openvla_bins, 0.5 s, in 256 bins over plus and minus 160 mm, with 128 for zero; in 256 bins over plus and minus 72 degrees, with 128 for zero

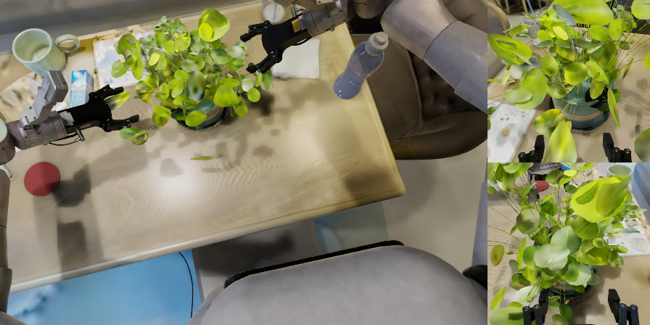R 15 -240 758, -84 28 46, -19 -95 24, 70. L -264 -127 772, 77 -36 52, 52 83 -20, 70. Camera 871, 0 -24 -97

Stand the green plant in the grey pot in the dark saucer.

done
